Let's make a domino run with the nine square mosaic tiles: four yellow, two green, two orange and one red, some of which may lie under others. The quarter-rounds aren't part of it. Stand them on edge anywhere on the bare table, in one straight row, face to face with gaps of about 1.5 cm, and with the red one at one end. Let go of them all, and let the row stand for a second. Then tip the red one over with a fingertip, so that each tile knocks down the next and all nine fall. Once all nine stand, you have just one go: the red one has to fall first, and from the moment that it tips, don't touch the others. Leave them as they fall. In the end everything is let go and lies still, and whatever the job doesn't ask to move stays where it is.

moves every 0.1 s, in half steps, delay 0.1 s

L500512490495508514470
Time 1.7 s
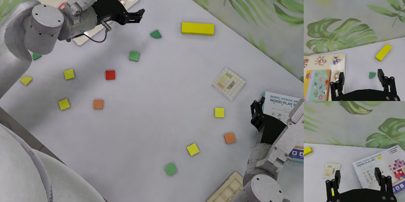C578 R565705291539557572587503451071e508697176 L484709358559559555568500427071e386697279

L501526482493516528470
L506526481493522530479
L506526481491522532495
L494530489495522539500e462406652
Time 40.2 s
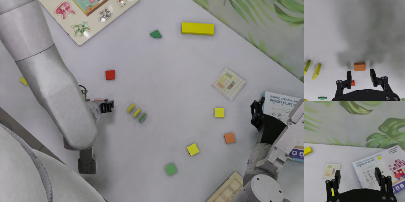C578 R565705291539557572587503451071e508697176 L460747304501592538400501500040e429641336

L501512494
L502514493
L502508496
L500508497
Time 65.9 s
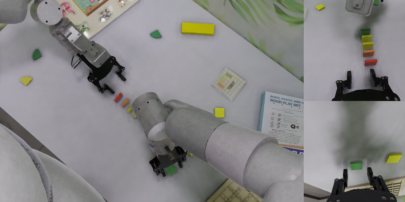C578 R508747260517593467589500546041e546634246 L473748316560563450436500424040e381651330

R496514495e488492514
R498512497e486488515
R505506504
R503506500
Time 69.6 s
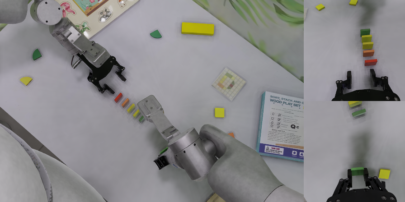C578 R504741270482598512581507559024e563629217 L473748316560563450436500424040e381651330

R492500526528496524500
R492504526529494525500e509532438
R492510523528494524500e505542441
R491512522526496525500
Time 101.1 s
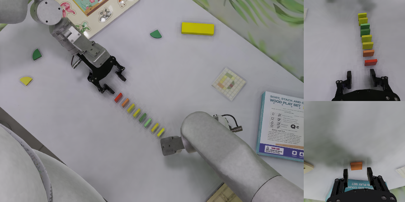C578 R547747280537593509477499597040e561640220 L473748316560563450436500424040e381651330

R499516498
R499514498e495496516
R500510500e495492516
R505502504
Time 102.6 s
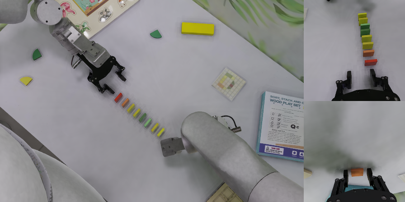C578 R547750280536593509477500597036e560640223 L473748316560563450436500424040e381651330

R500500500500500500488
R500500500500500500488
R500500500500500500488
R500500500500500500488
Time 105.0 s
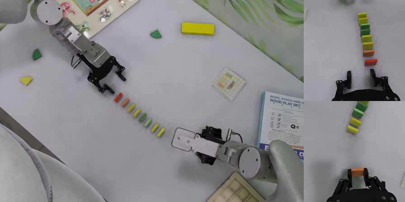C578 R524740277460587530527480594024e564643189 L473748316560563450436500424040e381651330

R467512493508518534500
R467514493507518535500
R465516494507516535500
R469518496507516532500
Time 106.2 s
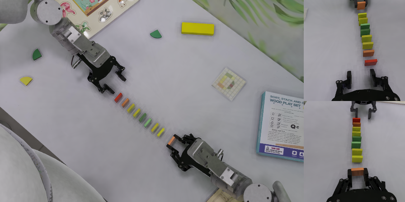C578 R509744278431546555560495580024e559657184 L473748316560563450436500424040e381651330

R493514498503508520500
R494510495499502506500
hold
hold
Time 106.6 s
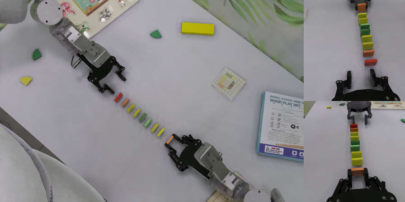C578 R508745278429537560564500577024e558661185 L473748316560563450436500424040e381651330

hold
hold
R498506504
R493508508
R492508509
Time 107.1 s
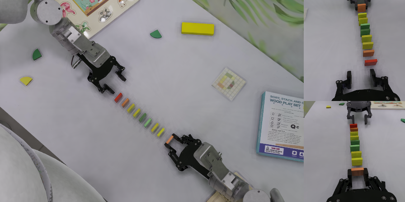C578 R507746278429538560564500577024e558661185 L473748316560563450436500424040e381651330

R494508505
R497508502
R498508501
R498506501
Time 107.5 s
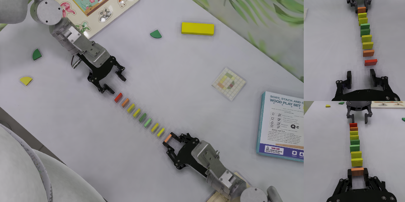C578 R507747279429538560564500577024e557662186 L473748316560563450436500424040e381651330

R498504501
R498504501
R499506498
R499508498
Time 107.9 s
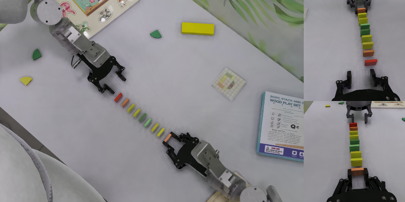C578 R506748279429537560564499577024e557663187 L473748316560563450436500424040e381651330

R500500500
hold
R502498499
hold
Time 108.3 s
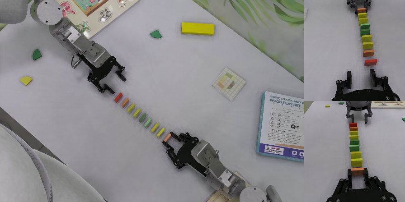C578 R506748279429537560564500577024e557663187 L473748316560563450436500424040e381651330

hold
hold
hold
R500500500501500502517
R502500499501500502517
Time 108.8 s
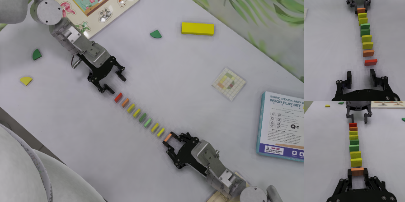C578 R507748279429537560564499577025e557662186 L473748316560563450436500424040e381651330

R510488490496500495513
R520476483493500490500
R541456471494500489500
R552444463494500489500
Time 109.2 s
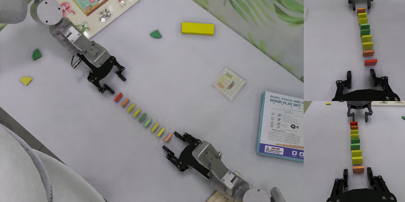C578 R509744277430542558564500577040e558658183 L473748316560563450436500424040e381651330

R557442459492502489500
R555442463492502489500
R547450472493500488500
R539460478494500489500
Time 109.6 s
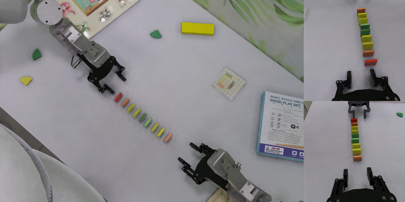C578 R518734268434551555564500577040e560647173 L473748316560563450436500424040e381651330

R530468483494500489500
R525474486493502488500
R518478491492500489500
R515482494493500490500
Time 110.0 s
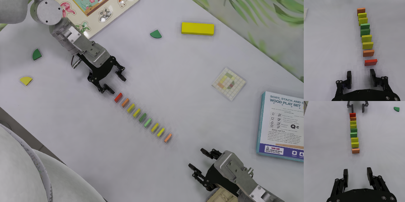C578 R523729264438559551564500577040e559641167 L473748316560563450436500424040e381651330

R509490498498500494500
R504494499
hold
hold
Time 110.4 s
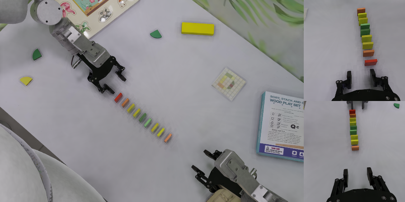C578 R525727264440563550564500577040e558639165 L473748316560563450436500424040e381651330

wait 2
L508500491
L515500486
L516498485
L511498492
L511498492
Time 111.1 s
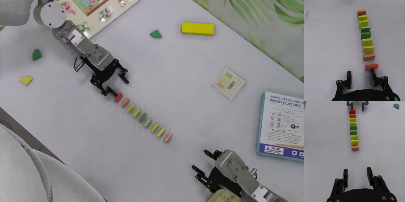C578 R525727264440562550564499577040e558639165 L475748314559563450436500423040e382652331

L513498490
L513498490
L513498490
L509498496
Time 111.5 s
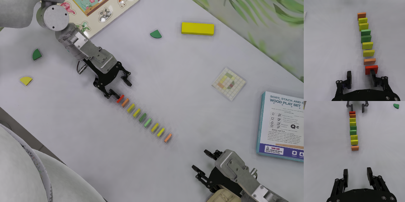C578 R525727264440563550564499577040e558639165 L477748312559563450436500423040e382652331

L506498498
hold
hold
hold
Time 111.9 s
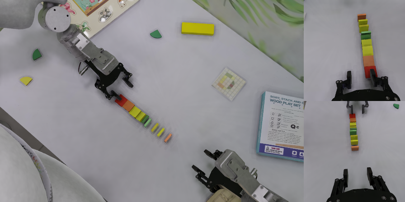C578 R525727264440563550564499577040e558639165 L478748312559563450435500424040e382652331

L490484510502498499500
L480468520
L461444535
L453426543
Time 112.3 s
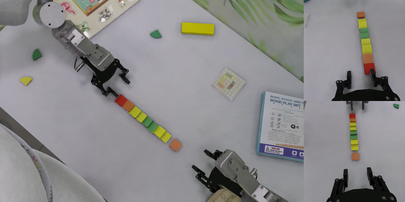C578 R525727264440563550564499577040e558639165 L473742315560563450436500423040e378648330

L447420550
L449418549
L470450530
L492482513
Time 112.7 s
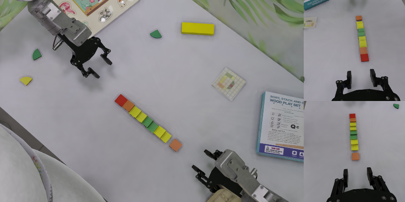C578 R525727264440563550564499577040e558639165 L465729323560563451436500423040e369641327

hold
hold
hold
hold
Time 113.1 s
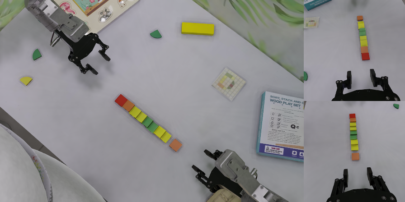C578 R525727264440563550564499577040e558639165 L464728324560563451436501423040e368640326

hold
hold
hold
hold
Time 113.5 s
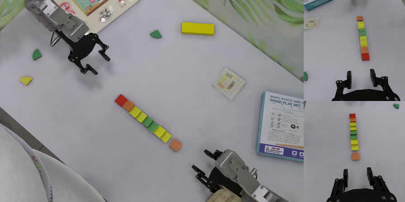C578 R525727264440563550564499577040e558639165 L464728323560563451436501423040e368640326

hold
hold
hold
hold
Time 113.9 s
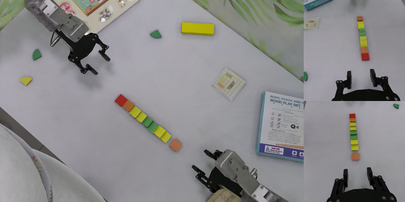C578 R525727264440562550564499577040e558639165 L464728323560563451436501423040e368640326

done
